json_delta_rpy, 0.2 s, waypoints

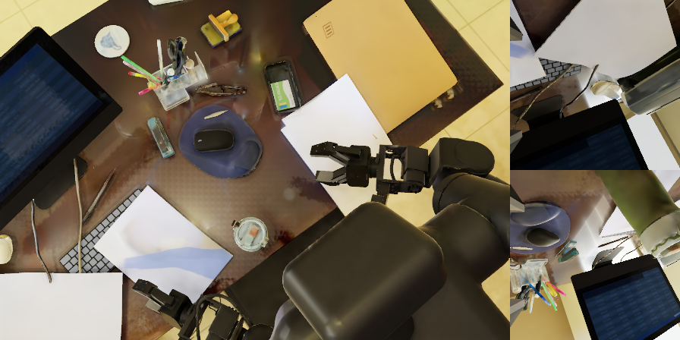R 228 -142 194, 65 69 -31, 51 -10 85, 81. L 225 345 122, 79 52 -32, 48 -21 85, 82. Camera 168 66 1073, 14 -10 -98, -59 -81 0

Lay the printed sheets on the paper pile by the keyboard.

{"right": {"position": {"x": -13.5, "y": 21.6, "z": -2.7}, "rotation": {"roll": -4.3, "pitch": -4.2, "yaw": 6.6}, "grip": 0.74}, "left": {"position": {"x": -13.6, "y": 11.7, "z": -9.6}, "rotation": {"roll": -5.9, "pitch": -2.7, "yaw": 7.2}, "grip": 0.72}}
